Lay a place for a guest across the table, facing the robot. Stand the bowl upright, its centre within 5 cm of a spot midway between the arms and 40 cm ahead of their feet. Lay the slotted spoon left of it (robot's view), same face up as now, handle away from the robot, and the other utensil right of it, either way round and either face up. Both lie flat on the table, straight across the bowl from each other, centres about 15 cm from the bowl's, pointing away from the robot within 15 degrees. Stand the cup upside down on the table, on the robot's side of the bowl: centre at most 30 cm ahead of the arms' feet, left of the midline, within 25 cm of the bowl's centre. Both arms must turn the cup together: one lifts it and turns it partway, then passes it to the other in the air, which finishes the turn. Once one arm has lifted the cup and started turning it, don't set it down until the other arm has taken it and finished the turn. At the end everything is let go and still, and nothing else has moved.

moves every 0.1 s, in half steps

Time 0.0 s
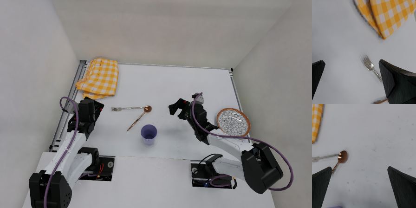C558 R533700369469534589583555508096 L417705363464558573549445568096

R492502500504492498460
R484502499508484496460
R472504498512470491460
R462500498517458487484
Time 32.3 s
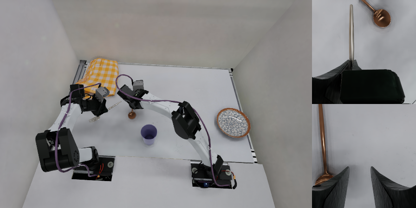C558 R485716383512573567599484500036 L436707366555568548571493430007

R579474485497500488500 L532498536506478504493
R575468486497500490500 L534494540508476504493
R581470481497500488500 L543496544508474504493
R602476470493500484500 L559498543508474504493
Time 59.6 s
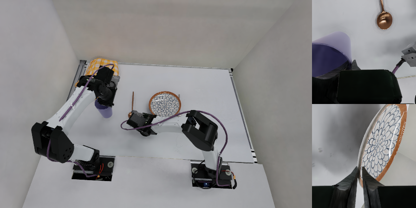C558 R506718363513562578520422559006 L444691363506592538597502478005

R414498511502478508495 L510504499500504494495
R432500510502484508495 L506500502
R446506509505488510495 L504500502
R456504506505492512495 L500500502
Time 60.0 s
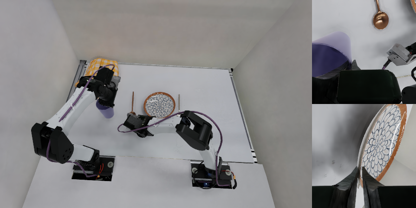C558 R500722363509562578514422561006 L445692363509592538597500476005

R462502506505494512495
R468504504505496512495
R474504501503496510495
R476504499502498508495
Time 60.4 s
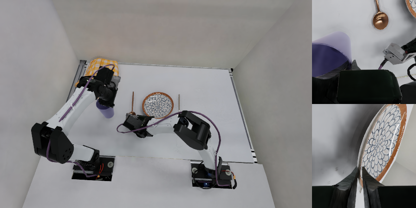C558 R498724364507562578515422560006 L445692363510592538597500476005

R480506499502498508495
R482510497502498506495
R482512497502498508495
R482506497502498508495
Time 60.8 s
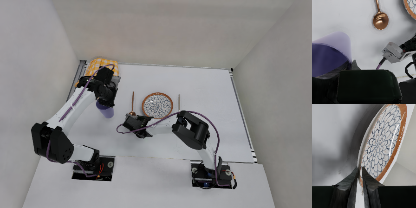C558 R497726365507561579516421560006 L445692363510592538597500476005

R486504497502498506495
R488502495
R488502495
R490502495500496504525
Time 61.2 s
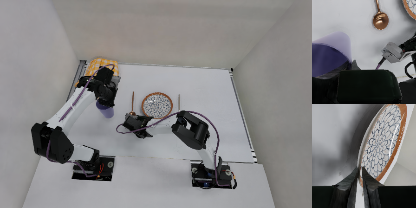C558 R497726365506561579517421559007 L445692363510592538597500476005

R490502495500498504525
R490502493500498504522
R494506492
R496508494
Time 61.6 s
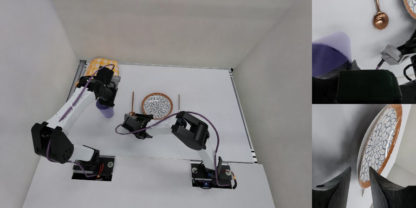C558 R496725365505559581516420558030 L445692363510592538597500476005

R500508496
R502508496
R500508496
R500506498
R498504498
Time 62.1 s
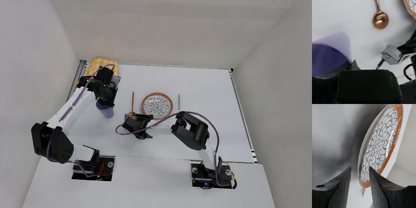C558 R496725364505559580516420558030 L445692363509592538597500476005

R498504498
hold
hold
hold
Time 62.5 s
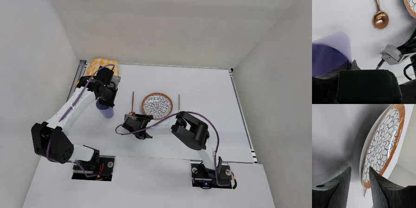C558 R495726364504560580517421559030 L445692363509592538597500476005

hold
hold
hold
R497482486 L506496502500498492495
R492466470 L510494501501496482495
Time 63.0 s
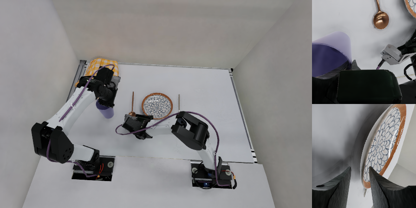C558 R496726363505561579517422560030 L444692363510592538597499477005

R486444457 L518488501500492470495
R475418451 L528484500500492458495
R474396461501502514500 L540480502501492448495
R482384471497506522500 L546476501503490442495
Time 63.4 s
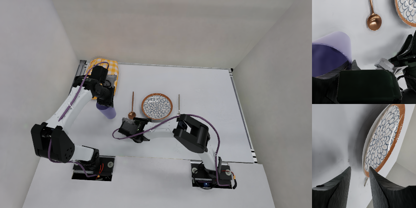C558 R493720356504563577516423562030 L445691364521591537597484482005

R497402488490510533500 L550474499504490438495
R504428496480512541500 L554476497502492436495
R506452502475514546500 L556474497502492434495
R506468506471514548500 L556472501502492434495
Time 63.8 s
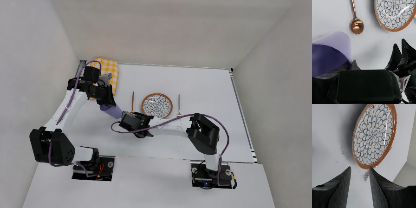C558 R494710355497569572532432566030 L449689364540583539591460489005

R506474506469514550540 L556470501502494432495
R502478500469512552540 L556466499504494432495
R502480496469510552540 L556462499504494432495
R498480496469510554527 L556460499506494432495
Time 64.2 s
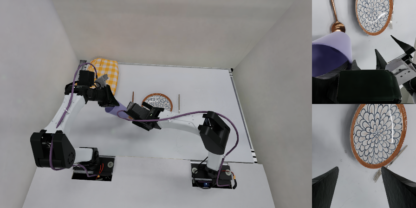C558 R496708356488576563548449571073 L453688364556572541580440495005

R492478498471510556523 L556454501506494432495
R490476501471510556511 L552454501506494432495
R486474501471510558500 L550452501506494432495
R484472501471508558500 L548450501508494431495
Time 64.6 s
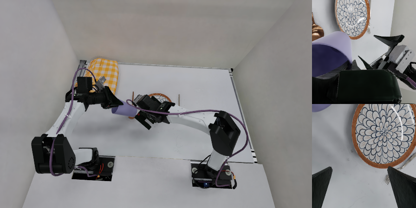C558 R499707357475581553563472572095 L458687365570555546561421501005

R484472501471508560500 L544448501508496435495
R484470501473508560500 L542444502511498439495
R482466501473508560500 L536444502511498443495
R480464501475508559500 L534446500511500447495
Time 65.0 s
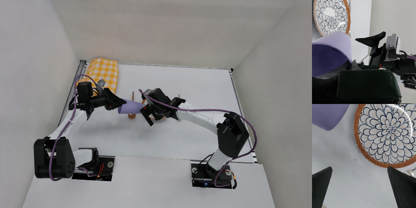C558 R501705358459581542574502568095 L463684366579534551537407506005

R478460503475508561500 L532448496511500451495
R480460503475508561500 L532446494511502455495
R480458503475506561500 L530448492512502457495
R480456505477506561500 L531452488512504457495
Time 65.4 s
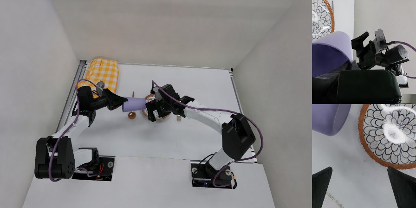C558 R502704359444575535576529558095 L465681367581518556518402506005

R480454503477506561500 L529460486510504461495
R480450503478506563500 L527464486508502463495
R480448505480506563500 L519464489511502473495
R480444505480506563500 L514468491511502483495
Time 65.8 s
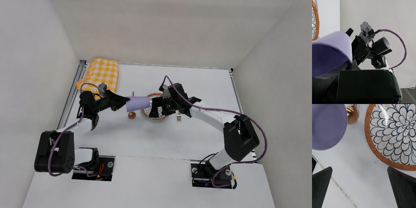C558 R503703359431565531571554545095 L468678367583506556503400506005

R482442507482504563500 L508474492511502489495
R484440507482504563500 L507484490508502494495
R486440507484504563500 L507490490506502496495
R488438507484506563500 L507496490
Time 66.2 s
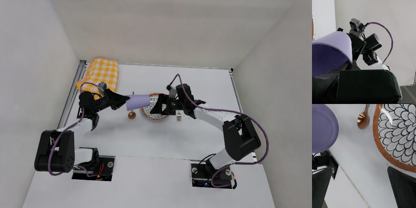C558 R503701360420553529560573532095 L468676367583502556501400503005

R488436507484506563500 L506498492
R490434507486506563500 L504498494
R492434508486506563500
R494438508485506561500
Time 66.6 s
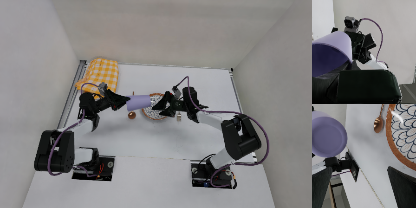C558 R504697361412536531542589516095 L469676366583501555500400502005

R496444508485504559500
R498448508485504557500
R494446506487504555500
R492444504489506553500
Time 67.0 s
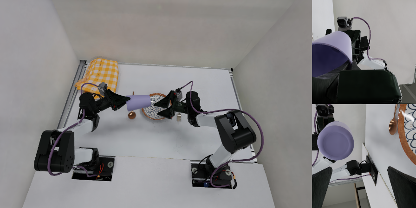C558 R504695363407517534517598498095 L469676366583501555500400501005

R486446501498502540500
R482452497506500528500
R480458497511500517500
R476470493513500511500
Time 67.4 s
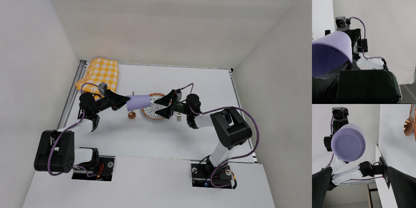C558 R502691364407507535505600494095 L469676366583501555500400501005

R476480493511500509500
R478486497508502508500
R484488501508502506500
R490488503510502503500
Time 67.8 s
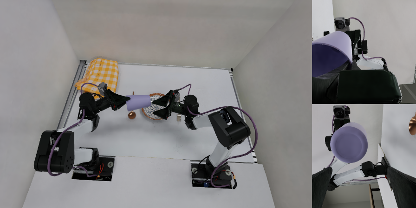C558 R499690362406505534503600493095 L469676366583500555500400501005

R494486502510502503500
R494486502512502503500
R494486502512500503500
R494486502512500503500
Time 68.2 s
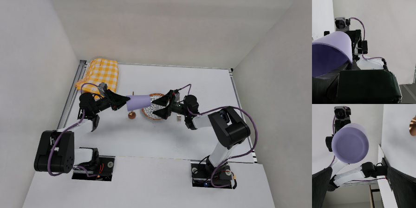C558 R499689363406504535502600494095 L469676366583501555500400501005

R496488500510500503500
R496492502508500502500
R498494502506500502500
hold
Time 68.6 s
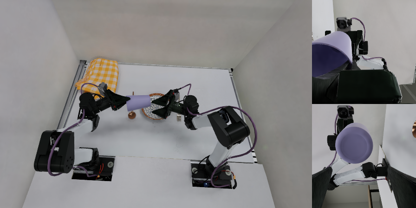C558 R499688363406502535501600497095 L469676366583501555500400502005

hold
hold
hold
R485492513502498500500
R471484526502496500500
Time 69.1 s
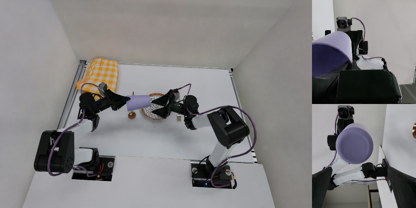C558 R499688363406502535501600498095 L469676366583501555500400502005

R471484526
R467492522
R471504514494498496500
R467510514494500496500
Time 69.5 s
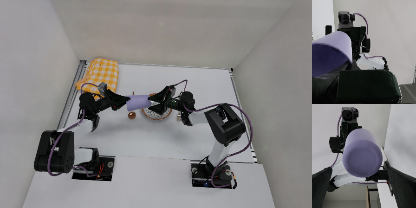C558 R493685366406500533500600500095 L469676366583501555500400502005

R475508511494500496500
R481506511496502496500
R485506511
R483504513
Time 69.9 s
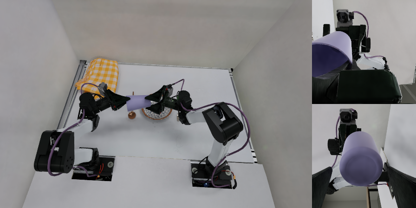C558 R490686367406500533500600500095 L469676366583501555500400502005

R479506511
R479506511
R481504511
R488504509
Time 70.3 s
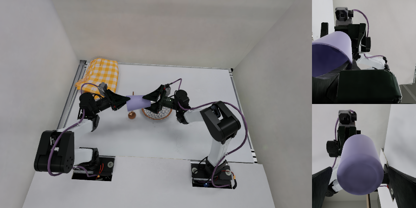C558 R487686368406501533501600500095 L469676366583501555500400502005

R494504506
R498504504
R498504504
R498504504496500498460
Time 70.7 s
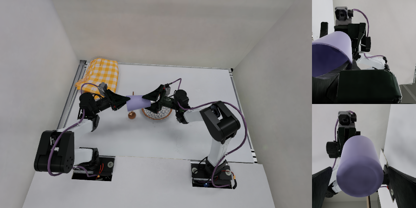C558 R487686369406501533501600499090 L469676366583501555500400502005

R498502502496500498460
R498502502498500500464
R498500500498500500481
R498502500498500500480
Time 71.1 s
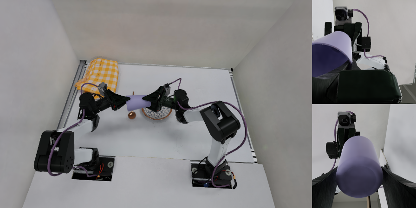C558 R486686369406501533501600499069 L469676366583501556500400502005

R498500500498500500480
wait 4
L500500500500500500533
L500500500500500500533
R506500500 L482500497500500500529
R516494503 L462500494
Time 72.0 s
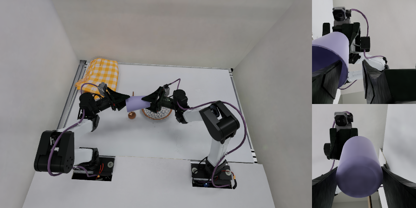C558 R486688369406503533503600497069 L469676366583501556500400501037

R524490505 L435500488
R528490504504500500490 L415502483
R524490501 L439504481498506500500
R522492495506498494490 L445508479498510498500
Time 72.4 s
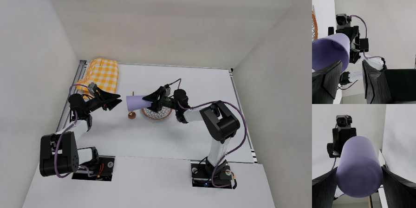C558 R487688370406505534503600495069 L457675366580500560500400500037

R517488485509496487490 L445510479498512498500
R515486475513496475490 L439512485496510498500
R512480469518494469490 L438514494494508498500
R510482469520496461490 L467508490496510498540
